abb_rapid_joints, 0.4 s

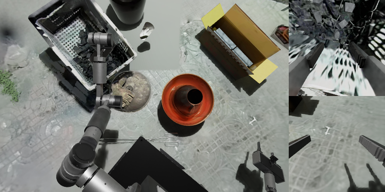R joints 112 -78 -87 -76 16 53 -8, 646 -388 195, 72 1 -69, 0 -100 -1, 92. L joints -120 -72 59 -74 1 106 -58, 467 688 232, 5 1 -100, 100 5 5, 51. Torso joints 44. Base. Camera 339 303 1238, 9 7 -99, 63 -77 0
T_ROB_R: MoveAbsJ [111.9,-77.9,-86.6,-75.5,16.4,52.7,-7.9], vmax, fine, tool0;
T_ROB_R: g_MoveTo 92.0;
T_ROB_L: MoveAbsJ [-120.4,-72.1,59.1,-74.4,0.8,106.5,-57.6], vmax, fine, tool0;
T_ROB_L: g_MoveTo 50.6;
Set_torso [44.0];
Set_base [0.0,0.0,0.0];

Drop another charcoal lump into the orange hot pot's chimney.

T_ROB_L: MoveAbsJ [-117.8,-72.6,59.1,-62.4,-0.7,92.8,-58.9], vmax, fine, tool0;
T_ROB_L: g_MoveTo 50.9;
